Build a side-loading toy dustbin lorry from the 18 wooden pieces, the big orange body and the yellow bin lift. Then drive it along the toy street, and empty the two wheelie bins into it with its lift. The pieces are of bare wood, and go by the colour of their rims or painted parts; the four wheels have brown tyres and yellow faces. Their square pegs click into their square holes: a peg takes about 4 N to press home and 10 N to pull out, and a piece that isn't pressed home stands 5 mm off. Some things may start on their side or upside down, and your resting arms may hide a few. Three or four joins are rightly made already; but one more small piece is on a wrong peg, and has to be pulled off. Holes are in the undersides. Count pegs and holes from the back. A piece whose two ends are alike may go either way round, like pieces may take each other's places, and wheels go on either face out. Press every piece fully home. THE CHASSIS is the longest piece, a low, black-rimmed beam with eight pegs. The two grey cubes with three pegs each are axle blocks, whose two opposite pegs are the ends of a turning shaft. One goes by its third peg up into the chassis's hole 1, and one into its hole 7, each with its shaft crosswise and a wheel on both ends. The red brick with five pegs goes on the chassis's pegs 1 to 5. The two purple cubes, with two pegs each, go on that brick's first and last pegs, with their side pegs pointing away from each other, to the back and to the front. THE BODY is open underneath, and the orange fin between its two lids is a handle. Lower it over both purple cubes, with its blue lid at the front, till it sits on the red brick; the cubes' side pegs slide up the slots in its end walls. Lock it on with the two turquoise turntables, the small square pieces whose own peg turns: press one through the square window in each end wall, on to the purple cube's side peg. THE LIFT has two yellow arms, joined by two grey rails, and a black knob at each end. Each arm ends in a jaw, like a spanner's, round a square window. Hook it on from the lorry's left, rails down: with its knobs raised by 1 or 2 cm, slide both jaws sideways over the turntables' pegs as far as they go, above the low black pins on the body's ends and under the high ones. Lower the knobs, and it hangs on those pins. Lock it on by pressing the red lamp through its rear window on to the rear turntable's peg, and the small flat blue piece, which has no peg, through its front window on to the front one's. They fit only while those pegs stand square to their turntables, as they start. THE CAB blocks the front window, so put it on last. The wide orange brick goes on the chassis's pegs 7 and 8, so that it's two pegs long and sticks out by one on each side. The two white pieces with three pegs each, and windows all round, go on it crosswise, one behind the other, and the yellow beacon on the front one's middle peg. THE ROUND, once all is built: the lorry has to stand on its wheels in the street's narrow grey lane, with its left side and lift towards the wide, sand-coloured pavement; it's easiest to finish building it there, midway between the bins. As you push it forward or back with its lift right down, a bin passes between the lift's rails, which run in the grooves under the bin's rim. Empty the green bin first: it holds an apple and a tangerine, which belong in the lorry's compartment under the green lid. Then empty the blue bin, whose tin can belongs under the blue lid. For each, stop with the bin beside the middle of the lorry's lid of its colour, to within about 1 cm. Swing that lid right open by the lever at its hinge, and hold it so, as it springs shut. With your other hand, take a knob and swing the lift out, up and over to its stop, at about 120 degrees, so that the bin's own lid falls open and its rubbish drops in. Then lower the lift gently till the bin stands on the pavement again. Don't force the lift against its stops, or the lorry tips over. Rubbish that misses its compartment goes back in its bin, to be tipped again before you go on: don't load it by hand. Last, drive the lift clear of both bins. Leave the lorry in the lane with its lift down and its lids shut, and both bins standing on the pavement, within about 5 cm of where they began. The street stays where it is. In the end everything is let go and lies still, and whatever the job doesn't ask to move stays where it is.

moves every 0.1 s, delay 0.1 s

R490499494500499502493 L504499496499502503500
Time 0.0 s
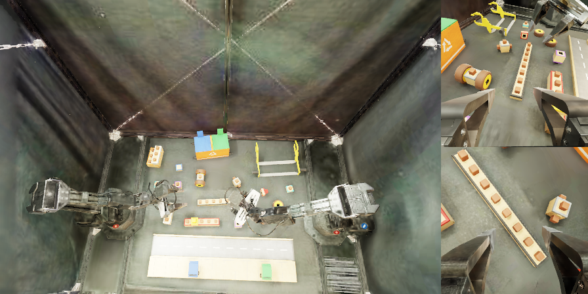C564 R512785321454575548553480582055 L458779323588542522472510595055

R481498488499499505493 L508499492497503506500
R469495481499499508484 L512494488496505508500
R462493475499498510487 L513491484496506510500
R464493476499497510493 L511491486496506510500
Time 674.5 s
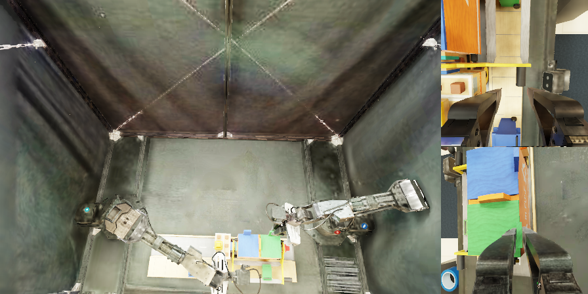C564 R546762282442579479502527596006 L500779246524597501501499600036

R490492500 L500489492498501498500
R491493500 L499489491497501498500
R491493500 L500489491498502498500
R491493499 L500490492498501498500
R491493500 L499490492498501498500
R491493499 L499490492498501498500
R491493499 L500489491498501497500
R491492500 L500490492498501498500
R491493499 L499488491497501498500
R491493500 L499489492498502498500
R491494500 L499491492498501498500
R491493499 L500490492498501498500
R491493500 L500488493498501497500
R491493500 L500489493498501498500
R492493499 L499490492498502498500
R491493500 L499490493498501498500
R491493500 L500488492498501497500
R491493500 L500489493498501497500
R491493500 L499490493498501498500
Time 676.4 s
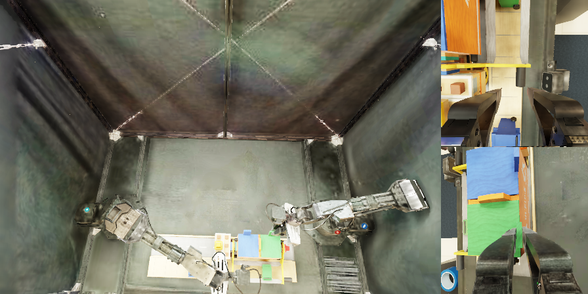C564 R546762282442579479502527596006 L501779246524597501501499600036

R491493500 L499491493
R491493500 L498489493
R491493499 L494483495497501497500
R492494499 L489474496497501495500
R484493501 L484463499495500493500
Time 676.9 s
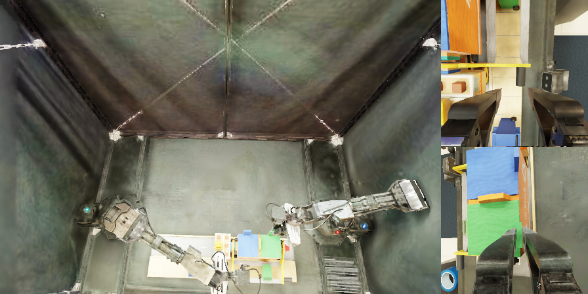C564 R546762282442579479502527596006 L500776246526597500501500600036

R476493502 L481458499494500492500
R474494502 L482463499495501493500
R472492502499502503495 L479466503495500493500
R470491502499502503495 L477469510495500492500
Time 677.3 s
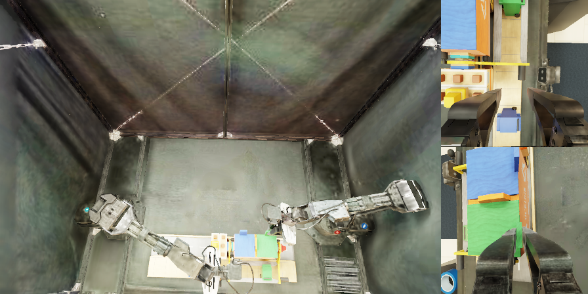C564 R541762282442579479502526596006 L494765249533594496500505600036

R471492502499502503495 L478470512494500492500
R469491502499501503495 L477473517494500492496
R469491502499501503495 L475480522494500493500
R470491502498502503495 L476483523495499494500
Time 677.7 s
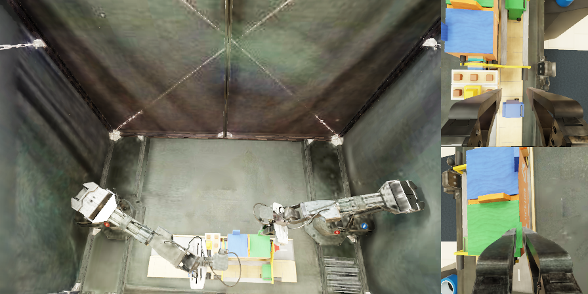C564 R533762283443579480502526597006 L486756255542590490500511599033

R471491502498502503495 L476487525495499494500
R470492501499501503495 L475489526495500494500
R469490502499502503495 L477491526495500494500
R469490503499502504495 L477494528495500494500
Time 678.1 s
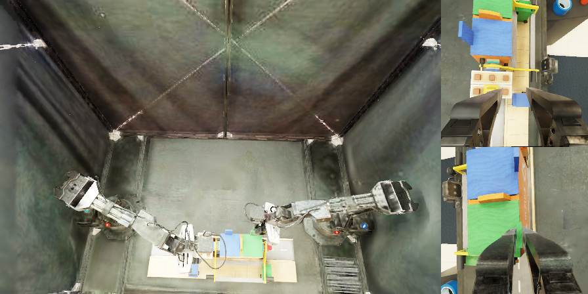C564 R526762283443579480502526596006 L477751265549586486500516599033

R469490502498501504495 L477496528495500493500
R470490503498501503495 L477498527495499494500
R469491502499501503495 L478501528495499494500
R468490502499502504495 L478503528494500494500
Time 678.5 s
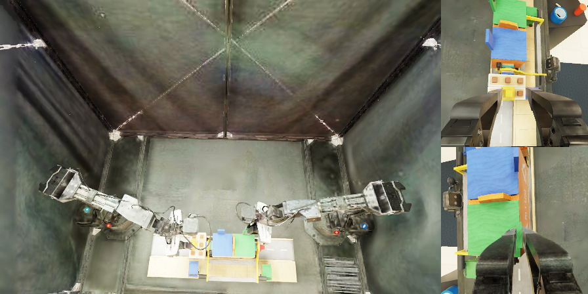C564 R519762283443579479502527596006 L469748276556581482501521598033

R470489502499502504495 L481504525495499495500
R467489503499501504495 L485504521495499496500
R463489504499502504495 L486505517496500497500
R460487503499501504495 L492505510497500498500
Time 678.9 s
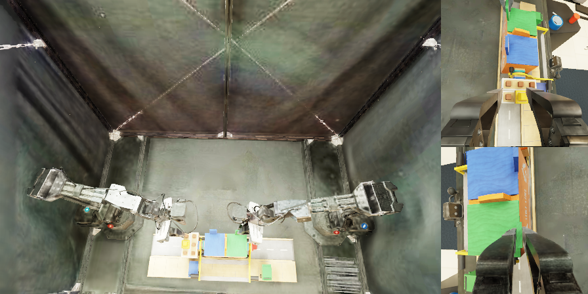C564 R510762283443579479502527596006 L462748285561576478502526597033

R459486503499501504495 L498504503
R470487503499501504495 L501504497
R473487503499502504495 L502503497
R474487504499502504495 L502505497
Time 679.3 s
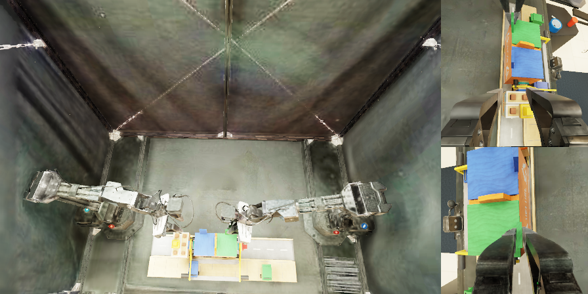C564 R502762284443579479501526597006 L461748287563575478502527596033

R474487502498502504495 L502505497
R477487503498502504495 L502504498
R480487502498502504495 L502505496
R482485502498502504495 L502505497
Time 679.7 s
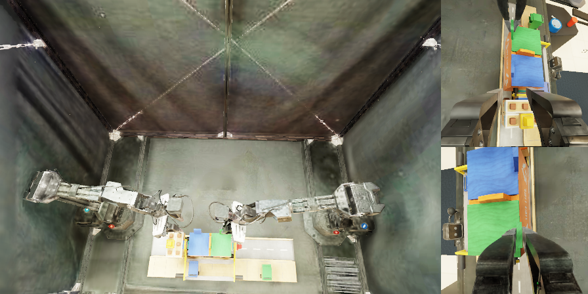C564 R496762284443579479502526597006 L461748287563575478502527596033

R482487503498502504495 L502504497
R482486504499502505495 L502505497
R482487504499502504495 L502504498
R483486504498502504495 L502505498
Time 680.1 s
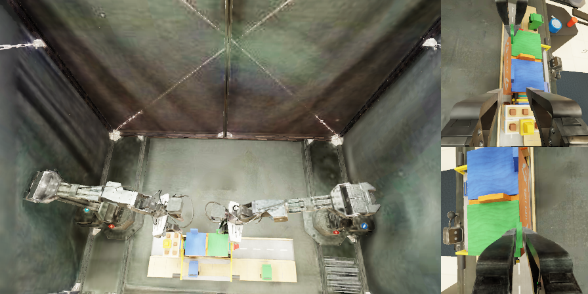C564 R493762284443579480501526597006 L461748287563575478502527596033

R486486503498502504495 L502504497
R489487503498502504495 L502504497
R490486504498502505495 L502505498
R490485503498502505495 L503504497
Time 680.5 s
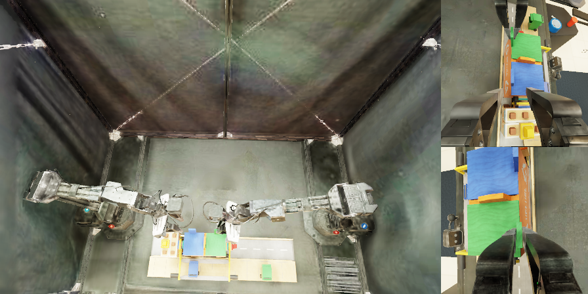C564 R492762284443579479502526596006 L461748287563574477502528596033

R491485503499502505495 L502504498
R490485504499502505495 L501502498
R491486504499502504495 L502502498
R490485504499502505495 L501503498
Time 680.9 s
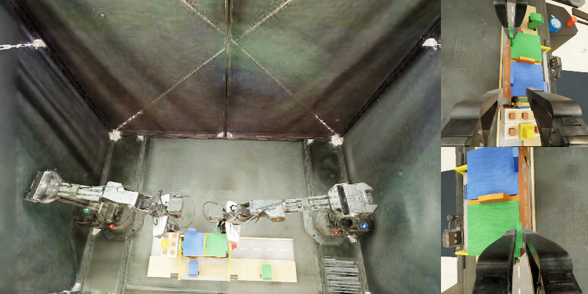C564 R492762284443579479501526597006 L462749286562575477502528596033

R490485504498502505495 L501503499
R491486503498502504495 L501503499
R491485502498502505495 L501503499
R490487504499502504495 L501503499
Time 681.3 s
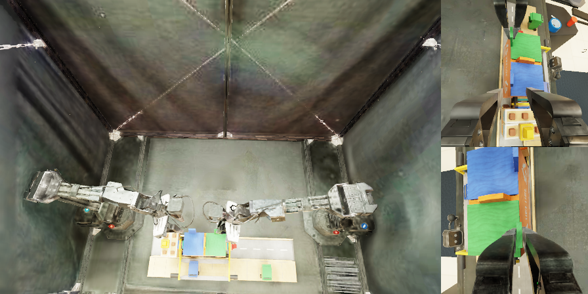C564 R492762284443579479501526597006 L462749286562575477502528596033

R491487503499502504495 L501503498
R491485503499502505495 L501502498
R491487504498503504495 L500503499
R491486503498502504495 L501502499
R491484503498502505495 L501502498
R491486503498502505495 L500502498
R491486503498502505495 L500503498
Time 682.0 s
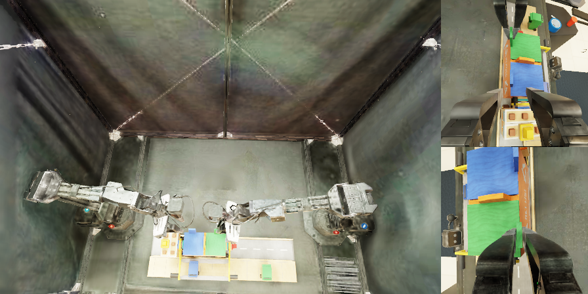C564 R492762284443579479501526597006 L462749286562575477502528596033

R492486503498502504495 L501502498
R491486502498502504495 L501503498
R491486503499502505495 L501502498
R491486503499502505495 L501502499
R491487502498502504495 L501502499
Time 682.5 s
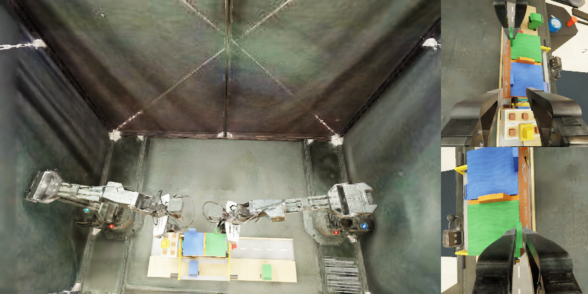C564 R492762284443580479501526597006 L462749286562575477502528596033

R492486503498502504495 L501503498
R491486503498502505495 L501502498
R493490503498502504495 L501502498
R494492502498502504495 L501502498
R493492503499502504523 L501502499
R493492503499502504523 L501502498
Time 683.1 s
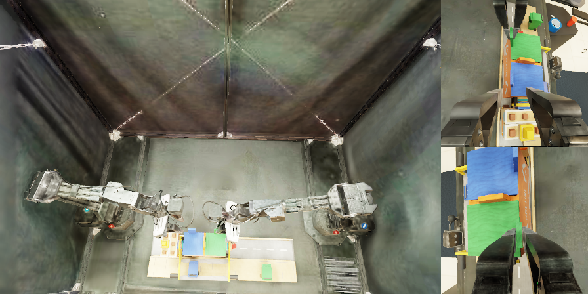C564 R492762284442579479502526596011 L462749286562575477502528596033

R494492503499502503516 L501502499
R495491502499502503500 L501502499
R495492502499501502500 L500502499
R495492502498502502500 L501502498
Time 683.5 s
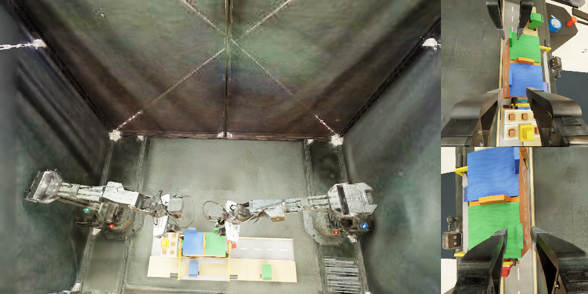C564 R492762284442579480502526597027 L462749286562575477502528596033

R495493503498502503500 L501502499
R494491502498502503500 L501503499
R494492503499502503500 L501502498
R495492502499501503500 L501502499
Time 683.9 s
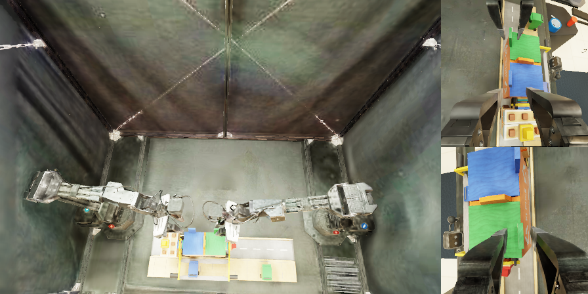C564 R492762284442579479502526596027 L462749286562575477502528596033

R495491502499501503500 L501502499
R499480505499502503500 L501502499
R503464507499502504500 L501503498
R504451508499502505500 L500502498
R503443509498502506500 L501502499
R500455508498503505500 L501502498
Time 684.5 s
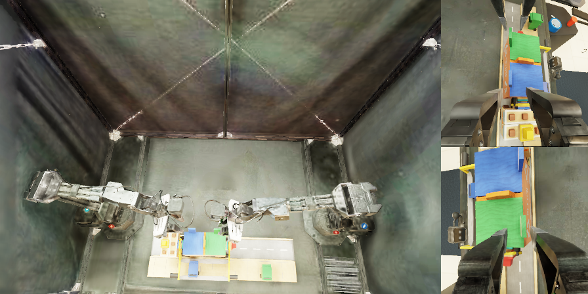C564 R495753284443579479501526597027 L462749286562575477502528596033

R502465493501502502500 L500503499
R505469480503501499500 L500503498
R508470469504499498500 L501502499
R511476464505499497505 L505506498
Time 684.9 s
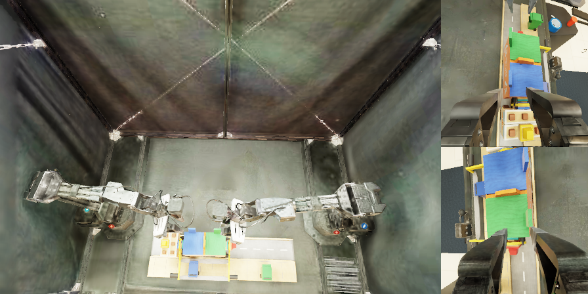C564 R498747279447583482503523597027 L462749286562575477502528596033

R511482465505499496505 L507511496
R511486463506499495500 L509515495500500502500
R506490474504500497500 L506512496
R506491473504500497500 L506512495
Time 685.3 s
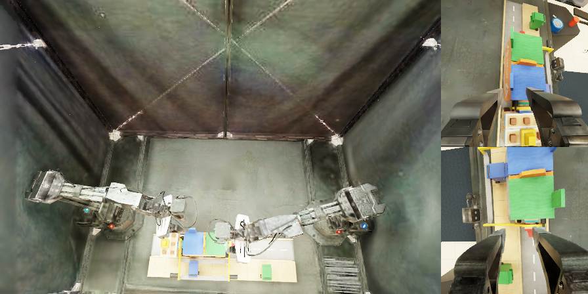C564 R504745266455588488502515599031 L464752287562575478501527596033

R507491471504501496500 L506512494501501501500
R510492464505500495500 L508513494
R508491470503499497500 L506510495
R507496472503499497500 L502507496
